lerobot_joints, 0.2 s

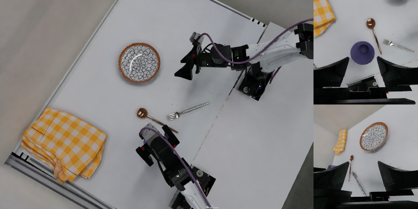R joints 32 65 24 23 10 39, 306 -120 143, 88 36 -32, 13 -81 -57, 96. L joints -24 53 42 -38 -3 -4, 228 210 146, 61 -21 -76, -33 -95 0, 96. Camera 201 229 1224, 10 -14 -98, -86 -51 -1
{"right_j1.pos": 31.8, "right_j2.pos": 65.3, "right_j3.pos": 23.7, "right_j4.pos": 23.5, "right_j5.pos": 9.6, "right_j6.pos": 39.3, "right_grip.pos": 100, "left_j1.pos": -24.3, "left_j2.pos": 53.3, "left_j3.pos": 42.3, "left_j4.pos": -38.3, "left_j5.pos": -3.1, "left_j6.pos": -3.9, "left_grip.pos": 100}

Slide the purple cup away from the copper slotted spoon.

{"right_j1.pos": 31.8, "right_j2.pos": 65.3, "right_j3.pos": 23.7, "right_j4.pos": 23.5, "right_j5.pos": 9.6, "right_j6.pos": 39.3, "right_grip.pos": 100, "left_j1.pos": -23.8, "left_j2.pos": 54.8, "left_j3.pos": 39.2, "left_j4.pos": -33.9, "left_j5.pos": -2.7, "left_j6.pos": -3.5, "left_grip.pos": 100}
